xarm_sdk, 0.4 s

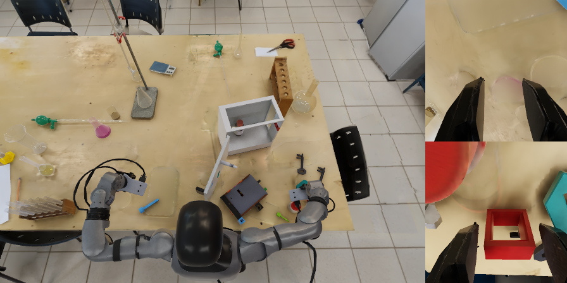R 206 -446 26, 2 -25 -97, 100 7 1, 54. L 238 311 153, 28 -4 -96, -91 32 -27, 33. Camera -12 -25 1024, 44 1 -90, 0 -100 -1
right.set_servo_cartesian([205.6, -446.4, 26.0, 179.7, 14.8, 93.9])
right.set_gripper_position(577)
left.set_servo_cartesian([238.3, 311.0, 152.7, -164.2, 3.3, -108.7])
left.set_gripper_position(348)

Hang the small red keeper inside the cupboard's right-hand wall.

right.set_servo_cartesian([205.8, -448.4, 23.1, 179.5, 14.9, 93.8])
right.set_gripper_position(576)
left.set_servo_cartesian([238.4, 310.8, 152.8, -164.1, 3.2, -108.6])
left.set_gripper_position(351)
